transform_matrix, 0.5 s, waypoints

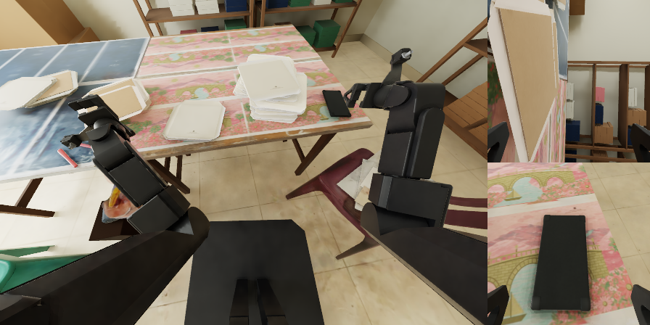R 635 -385 99, 82 -5 -56, -6 -100 0, 99. L 580 465 105, 83 56 -9, 8 3 100, 99. Base. Camera 218 24 405, 48 0 -88, -2 -100 -1
right matrix: 0.563 -0.059 0.824 0.635 -0.032 -0.998 -0.050 -0.385 0.826 0.002 -0.564 0.099; gripper: 0.099
left matrix: -0.556 0.083 0.827 0.580 0.831 0.032 0.555 0.465 0.019 0.996 -0.086 0.105; gripper: 0.099
base: 0.000 0.000 0.000

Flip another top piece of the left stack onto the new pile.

right matrix: 0.565 -0.058 0.823 0.635 -0.031 -0.998 -0.049 -0.385 0.825 0.002 -0.566 0.099; gripper: 0.100
left matrix: -0.559 0.096 0.823 0.622 0.829 0.060 0.556 0.495 0.004 0.994 -0.113 0.089; gripper: 0.059
